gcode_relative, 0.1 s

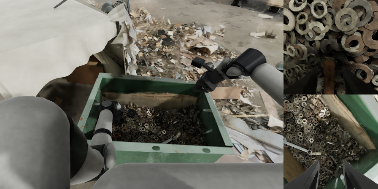R 534 -191 344, 31 39 -87, 77 -64 0, 35. L 551 207 64, 11 -1 -99, -98 15 -11, 36. Base. Camera 63 58 786, 69 1 -72, 0 -100 -1

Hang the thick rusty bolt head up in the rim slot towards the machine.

T1 G91 G1 X0.0 Y0.0 Z0.0 A0.0 B0.0 C0.0 S36.4
T2 G91 G1 X0.2 Y0.3 Z0.0 A0.0 B0.0 C0.0 S33.2
